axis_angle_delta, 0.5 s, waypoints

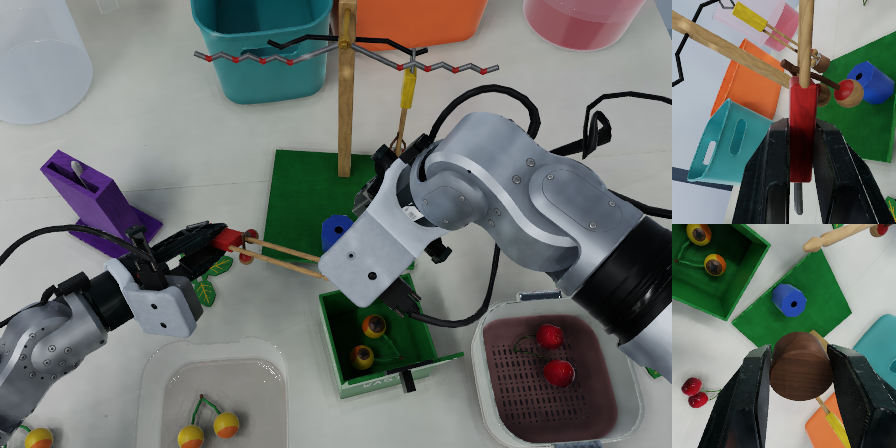R 309 -88 225, 26 26 -93, 64 67 37, 31. L 339 59 164, 56 -80 -19, -54 -18 -83, 12. Camera 80 -32 682, 45 -4 -89, -9 -100 0

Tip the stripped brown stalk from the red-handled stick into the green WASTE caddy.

right position: 1.8 -3.9 -4.0; rotation: -0.18 0.40 -0.90 15.4; gripper: 1.2
left position: 0.3 -0.7 1.1; rotation: 0.61 -0.76 0.20 15.6; gripper: 0.0
